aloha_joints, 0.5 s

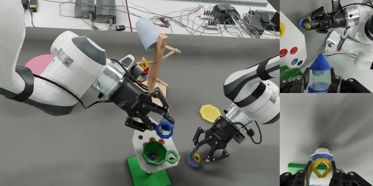R joints 70 14 -27 -152 88 131 26, 195 -161 47, -39 59 -71, -85 -52 3, 38. L joints -30 0 -17 -140 -86 122 15, 206 7 259, -43 -79 -44, 24 -57 78, 41. Camera -116 197 787, 63 -19 -75, -13 -98 14
[-0.529, -0.002, -0.297, -2.436, -1.506, 2.127, 0.269, 0.48, 1.228, 0.251, -0.466, -2.648, 1.530, 2.288, 0.453, 0.44]

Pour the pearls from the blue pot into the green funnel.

[-0.541, -0.031, -0.289, -2.457, -1.522, 2.130, 0.268, 0.01, 1.187, 0.244, -0.430, -2.667, 1.579, 2.287, 0.392, 0.00]
